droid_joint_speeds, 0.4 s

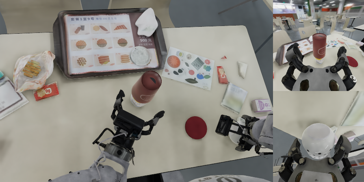R joints -1 -11 -38 -125 -44 4 66, 222 -363 39, 6 -21 -98, 87 -46 15, 120. L joints 63 -41 -4 -117 45 45 33, 337 52 210, 86 -50 6, -50 -87 1, 120. Camera 181 200 838, 27 -20 -94, -10 -98 18

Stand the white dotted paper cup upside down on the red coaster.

[-0.01, -0.01, 0.00, 0.02, 0.01, 0.01, -0.01, 0.45, 0.00, 0.00, 0.00, 0.00, 0.00, 0.00, 0.00, 0.00]
